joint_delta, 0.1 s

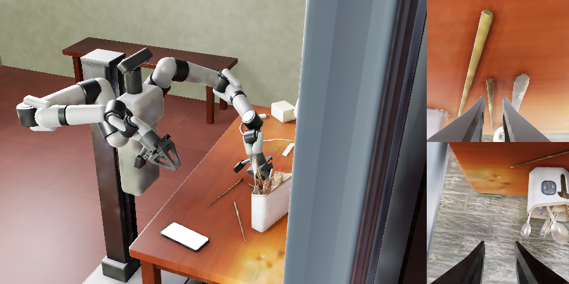R joints -132 111 -109 -138 -73 -43 -27, 333 -259 253, 78 -2 -63, -3 100 -7, 29. L joints -54 46 -58 -107 -64 -36 -60, 531 89 26, 42 -2 -91, 7 100 1, 18. Torso joints 480. Base. Camera 1040 -1511 1133, -36 79 -49, 91 42 0

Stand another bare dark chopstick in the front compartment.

R500500500500500500500501 L501495500505495499501502 B500500500
